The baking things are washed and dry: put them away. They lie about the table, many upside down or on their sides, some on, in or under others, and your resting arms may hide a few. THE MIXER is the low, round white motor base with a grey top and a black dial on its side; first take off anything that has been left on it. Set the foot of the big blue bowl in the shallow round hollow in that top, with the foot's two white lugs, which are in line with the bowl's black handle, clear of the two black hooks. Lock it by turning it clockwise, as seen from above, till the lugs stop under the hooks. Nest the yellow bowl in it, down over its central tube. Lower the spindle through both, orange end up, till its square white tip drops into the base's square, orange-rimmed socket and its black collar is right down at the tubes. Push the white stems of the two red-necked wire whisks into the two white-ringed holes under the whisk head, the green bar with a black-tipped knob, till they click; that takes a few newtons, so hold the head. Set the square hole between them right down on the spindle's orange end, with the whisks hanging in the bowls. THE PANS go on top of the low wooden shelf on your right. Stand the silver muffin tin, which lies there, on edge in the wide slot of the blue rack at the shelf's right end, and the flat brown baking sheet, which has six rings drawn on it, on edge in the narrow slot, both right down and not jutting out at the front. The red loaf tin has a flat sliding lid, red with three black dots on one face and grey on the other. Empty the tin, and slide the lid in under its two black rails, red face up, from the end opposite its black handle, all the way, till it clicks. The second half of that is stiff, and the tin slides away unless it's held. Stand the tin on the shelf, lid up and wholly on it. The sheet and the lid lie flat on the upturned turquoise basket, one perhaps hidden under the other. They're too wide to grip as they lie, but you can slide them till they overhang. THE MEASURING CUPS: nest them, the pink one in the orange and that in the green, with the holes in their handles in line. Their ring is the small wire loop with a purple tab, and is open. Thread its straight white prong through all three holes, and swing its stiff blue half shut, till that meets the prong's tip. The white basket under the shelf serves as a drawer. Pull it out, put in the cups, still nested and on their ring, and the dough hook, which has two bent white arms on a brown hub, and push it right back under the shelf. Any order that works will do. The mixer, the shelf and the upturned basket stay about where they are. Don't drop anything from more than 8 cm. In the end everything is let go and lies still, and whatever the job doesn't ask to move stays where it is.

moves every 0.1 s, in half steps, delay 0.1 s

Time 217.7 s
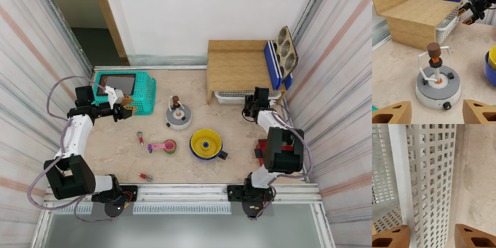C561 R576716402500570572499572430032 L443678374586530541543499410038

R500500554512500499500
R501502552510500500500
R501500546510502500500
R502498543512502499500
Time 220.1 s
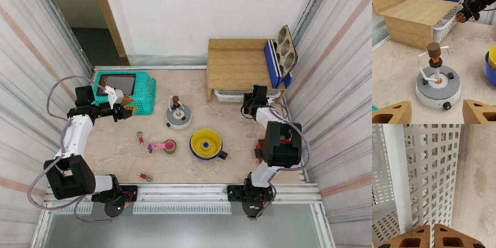C561 R576717406500570572498572430003 L443678374586530541543499410038

R501464477477504499538
R500454490483504500524
R500458497492502499514
R501460509
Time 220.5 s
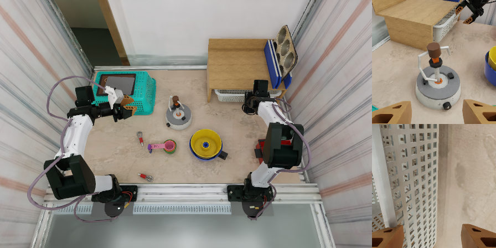C561 R576714402500580560498560420043 L443678374586530541543499410038

R501474509506502498500
R501478509507502500500
R501496494
R501506484
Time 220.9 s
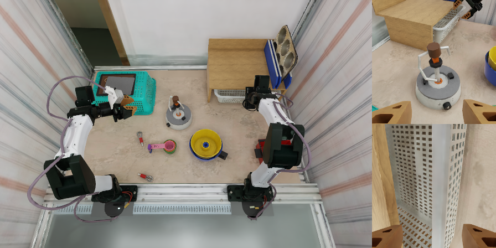C561 R576709406501577564498564423045 L443678374586530541543499410038

R501508484493502500500
R501508484493500500500
R501508484493500500500
R499506486
R499506486
R500502490
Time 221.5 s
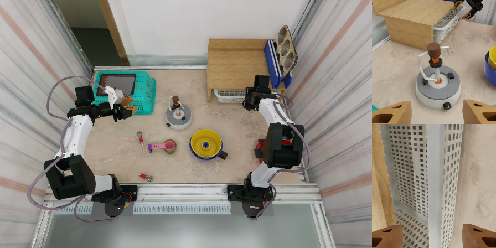C561 R576710404501578562497562422045 L443678374586530541543499410038

R500500493
R500498497
R499496498
hold
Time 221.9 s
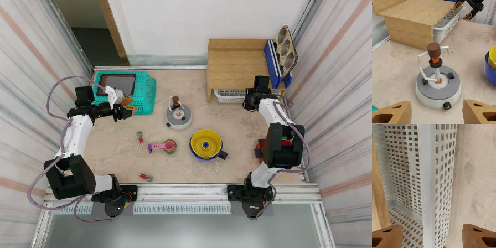C561 R576710404501579561497561421045 L443678374586530541543499410038

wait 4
R500506510503500500500
R501510519506500501500
R501518524
R501526529
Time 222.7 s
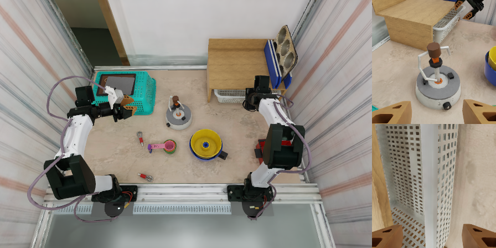C561 R576709404501578562497562422045 L443678374586530541543499410038

R501536532
R502548533
R501552529
R501550524
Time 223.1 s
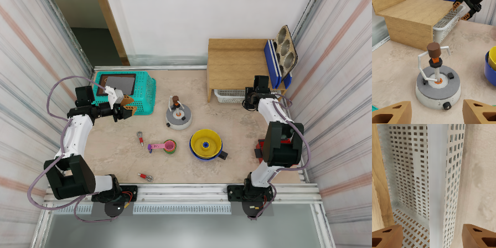C561 R576712406501577563498563423045 L443678374586530541543499410038

R499546513
R498546501
R499544488497500500500
R499536481
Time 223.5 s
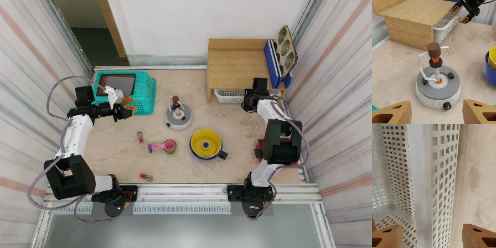C561 R576716406501578563497563422045 L443678374586530541543499410038

R499524468
R498522447
R497524428494500502500
R498524422493500500500
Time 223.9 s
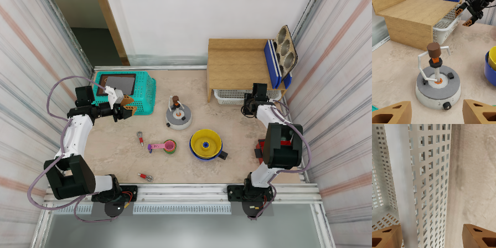C561 R576717401501576564497564424045 L443678374586530541543499410038

R498526420491498501500
R499528417488498501500
R496530414488498501500
R497532411487498502500
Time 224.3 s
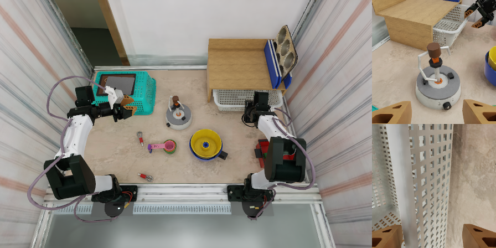C561 R575717389501576565497565424045 L443678374586530541543499410038

R497534405484498502500
R498534410484498502500
R498536430484496502500
R497538435481496501500
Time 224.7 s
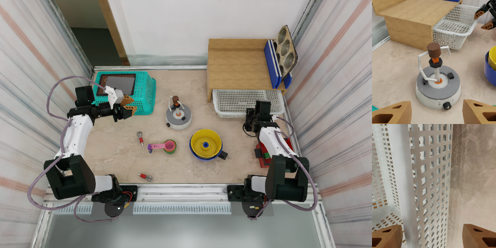C561 R575716379502576566497566425045 L443678374586530541543499410038

R497540438481496501500
R496540436481496501500
R497542438480496503500
R498542450480496503500
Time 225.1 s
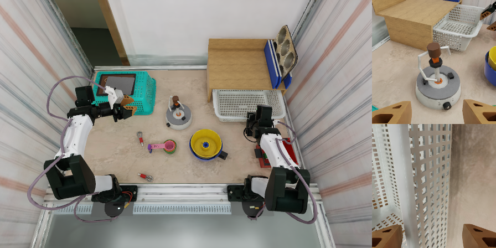C561 R575716373502575566497566425045 L443678374586530541543499410038

R499540454482496503500
R497538455484496502500
R497534455487496502500
R497532455488496501500
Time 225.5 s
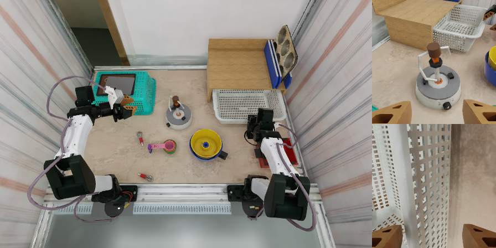C561 R575716370502575566497566425045 L443678374586530541543499410038

R498530457488498501500
R498528464488498501500
R497530472487498502500
R497530480487496502500
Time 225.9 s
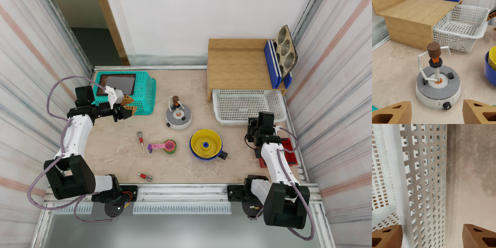C561 R575716366502575566497566425045 L443678374586530541543499410038

R498526484490496503500
R499522488491496501500
R499520491493496500500
R497516492496496501500
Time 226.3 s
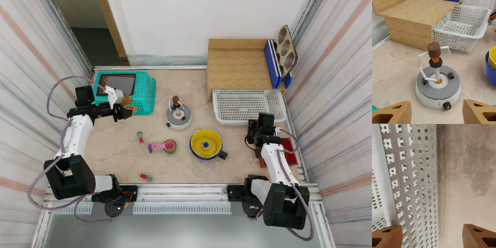C561 R575718365502577564497564423045 L443678374586530541543499410038

R498512497
R499508498
hold
hold
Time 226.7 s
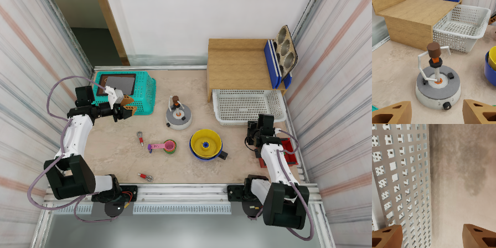C561 R575719364501578562498562422045 L443678374586530541543499410038

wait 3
R499484496
R499468488
R497440475502498499500
R494412468503496498500
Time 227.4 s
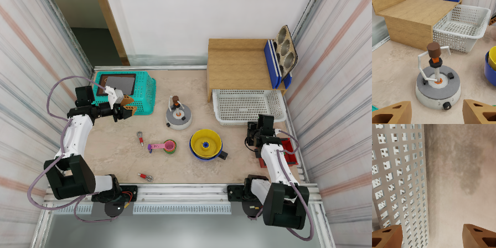C561 R575719361501580561498561420045 L443678374586530541543499410038

R474396472506482491500
R456402470505468486500
R458438474499470488529
R469464478497478490529
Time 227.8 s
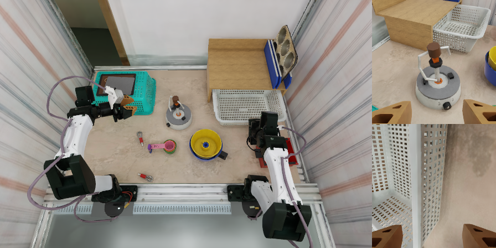C561 R571706359498577564507564424052 L443678374586530541543499410038

R473470483497478490528
R465462489503472488513
R451448494508462484507
R441444494510456480500
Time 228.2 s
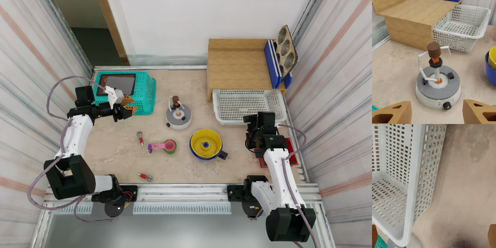C561 R565704357492579561522561424086 L443678374586530541543499410038

R437450492511452477500
R439456490511452477500
R443466490511454475500
R444468491511454475500
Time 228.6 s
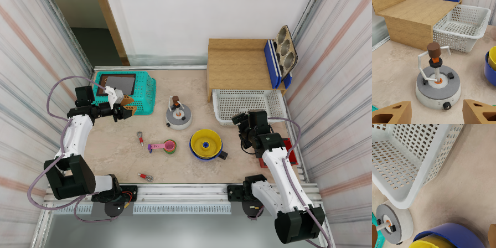C561 R555701355483579559544560433086 L443678374586530541543499410038

R445472493511452475500
R446474497512454476500
R446476497514452475500
R443474497514452475500
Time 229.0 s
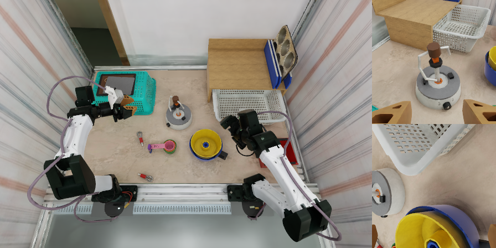C561 R544701352474580554568555452086 L443678374586530541543499410038

R441470501515452477500
R440470502515452477500
R440472502515452477500
R440472502516452478500
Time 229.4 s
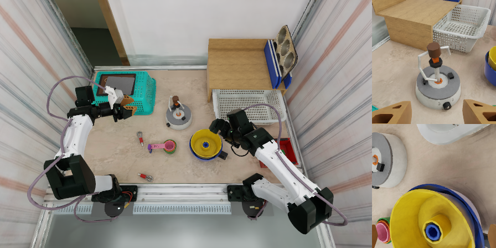C561 R533701351469582548584547474086 L443678374586530541543499410038

R440472502516452478500
R440472502516452478500
R437472502515450479500
R437472502515450479500
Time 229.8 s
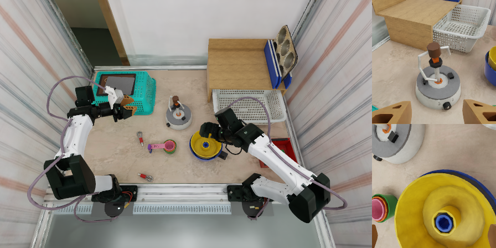C561 R525700350466584542592540496086 L443678374586530541543499410038

R437474499515450479500
R436478494513448481500
R435480493512448479500
R435480493512448479500
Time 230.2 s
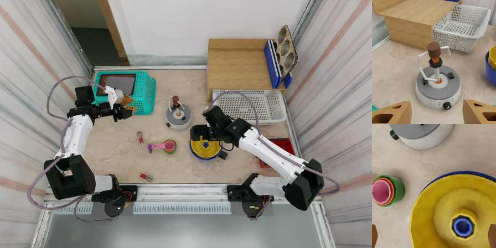C561 R515700349464586536593530522086 L443678374586530541543499410038

R434482491510448480500
R436486490510448480500
R436494487509446479500
R436502487509446479500
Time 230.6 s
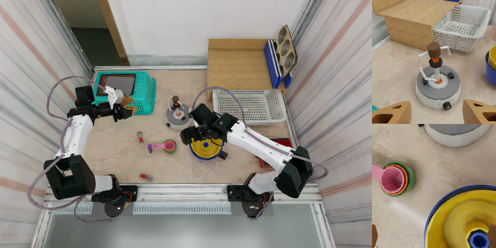C561 R504700348464589529587519546086 L443678374586530541543499410038

R436514487507446480500
R436524487507446480500
R438536486507448482500
R442540485507452485500
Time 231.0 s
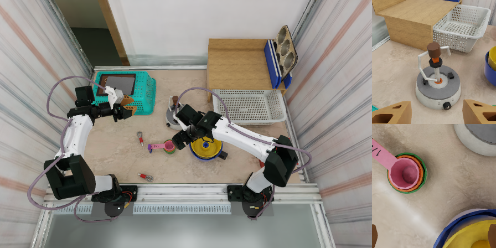C561 R494707346469593521571508570086 L443678374586530541543499410038

R451528491506462491500
R450518497508468497500
R450510502508474501500
R450506502510476503500
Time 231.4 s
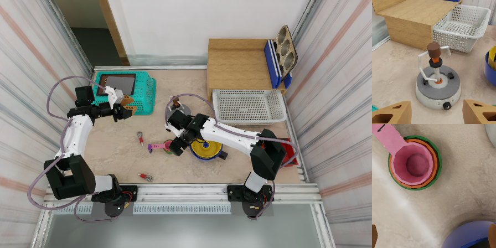C561 R491714344474595516560503580086 L443678374586530541543499410038

R452504503508480504500
R455500503506484505500
R459496505506486505500
R459496505506488505500
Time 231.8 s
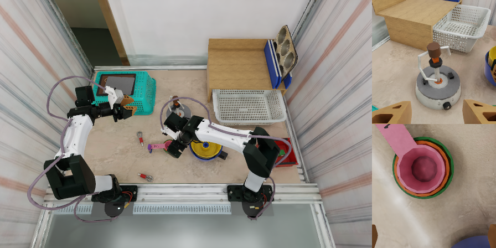C561 R488719344476596514552501585086 L443678374586530541543499410038

R461496504506488505500
R464494502505490506500
R465492503505492506500
R465492503505492506500
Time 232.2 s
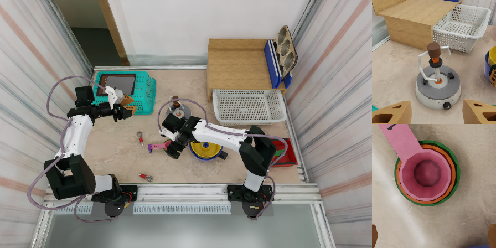C561 R487720344476596514549500587086 L443678374586530541543499410038

R467490502505494506500
R470488502505494506500
R472484503505496506500
R472484503505496506500
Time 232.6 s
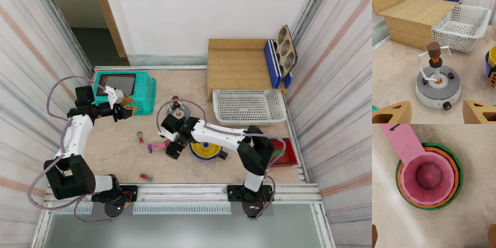C561 R486721344476596514547499588086 L443678374586530541543499410038

R472484503503498508500
R472484503503498508500
R478486504502498506500
R487492502
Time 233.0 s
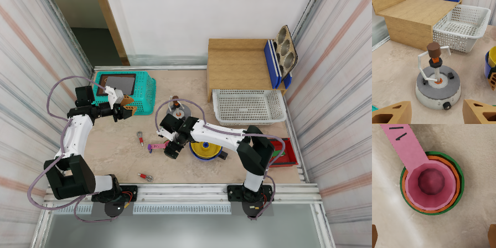C561 R484720344474595515546499589086 L443678374586530541543499410038

R494498499
hold
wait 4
R487514509502502503500
R471526518505504506500
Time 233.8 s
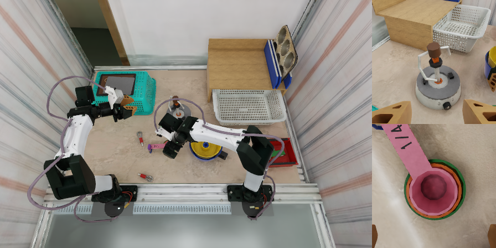C561 R482719344473595515545499589086 L443678374586530541543499410038

R467542519505502506500
R473548517504504502500
R485532511
R493532508
